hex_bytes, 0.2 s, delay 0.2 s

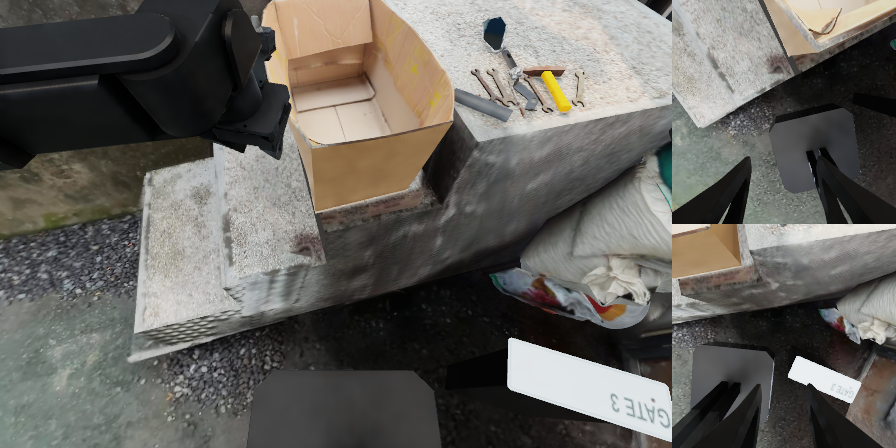R 382 221 243, -5 94 34, 99 1 11, 35. L -105 301 297, 4 98 20, 97 1 -24, 50. Base. Camera 437, 0 86 50, 100 0 0

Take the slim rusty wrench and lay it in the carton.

800800800800800800A628008008008008008008098787DD810
